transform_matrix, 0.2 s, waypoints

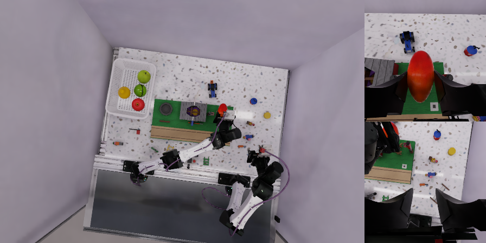R 211 -336 237, 75 11 -65, 15 -99 0, 52. L 401 -163 117, 91 3 -42, 3 -100 -1, 57. Camera 274 52 1429, 4 1 -100, 13 -99 -1
right matrix: 0.644 0.148 0.751 0.211 0.095 -0.989 0.114 -0.336 0.759 -0.002 -0.651 0.237; gripper: 0.052
left matrix: 0.423 0.028 0.906 0.401 0.004 -1.000 0.029 -0.163 0.906 -0.009 -0.423 0.117; gripper: 0.057

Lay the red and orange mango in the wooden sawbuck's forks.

right matrix: 0.643 0.150 0.751 0.210 0.096 -0.989 0.115 -0.335 0.759 -0.002 -0.651 0.237
left matrix: 0.423 0.040 0.905 0.399 -0.006 -0.999 0.047 -0.162 0.906 -0.025 -0.422 0.110; gripper: 0.050
